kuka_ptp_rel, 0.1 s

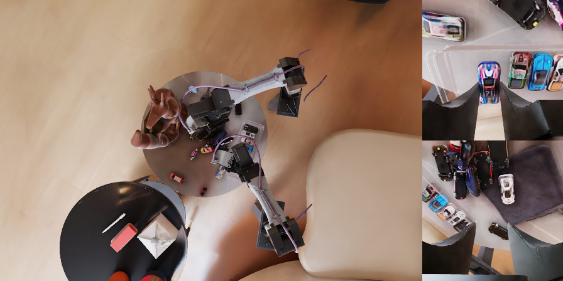R joints 27 105 89 -61 -13 -12, 307 -115 128, 9 31 -95, 66 -73 -18, 47. L joints -56 95 59 -41 -11 -46, 177 62 48, 28 -6 -96, -16 -99 2, 27. Camera 300 26 1290, 2 -4 -100, -99 -16 -1

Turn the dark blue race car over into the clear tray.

R: PTP_REL {A1 0.51, A2 0.39, A3 -2.09, A4 3.37, A5 1.61, A6 -1.43}
R: GRIP(46.4)
L: PTP_REL {A1 0.02, A2 1.02, A3 -0.10, A4 0.53, A5 -0.02, A6 -0.26}
L: GRIP(0.0)
